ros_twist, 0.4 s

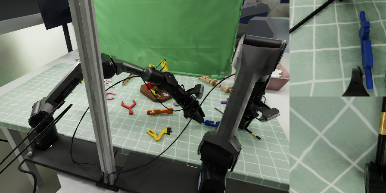R 298 -429 12, 0 -2 -100, -71 71 -2, 15. L 272 -255 35, -4 -77 -64, -100 6 -2, 33. Camera -390 -207 531, 81 25 -54, 29 -96 0

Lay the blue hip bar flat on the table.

right_twist: {linear: {x: 0.000, y: 0.000, z: 0.000}, angular: {x: 0.00, y: 0.00, z: 0.00}}
right_gripper: {position: 0.015}
left_twist: {linear: {x: -0.006, y: -0.027, z: -0.032}, angular: {x: 0.00, y: 0.03, z: 0.02}}
left_gripper: {position: 0.032}
